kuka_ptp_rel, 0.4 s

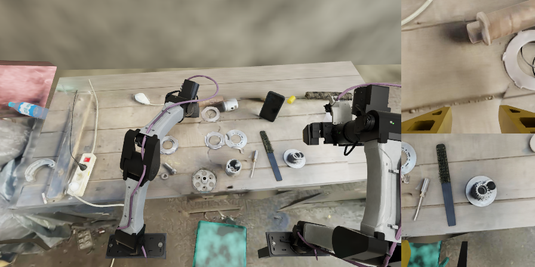R joints -12 76 97 -84 -5 -11, 270 -332 312, 46 0 -89, 0 -100 0, 94. L joints -22 129 110 -37 -10 -15, 537 104 110, 57 -4 -82, -6 -100 1, 34. Camera -83 47 898, 53 1 -85, -1 -100 -1

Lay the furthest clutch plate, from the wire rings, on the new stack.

R: GRIP(94.4)
L: PTP_REL {A1 -3.34, A2 13.54, A3 20.36, A4 -4.44, A5 -3.81, A6 -3.05}
L: GRIP(35.7)
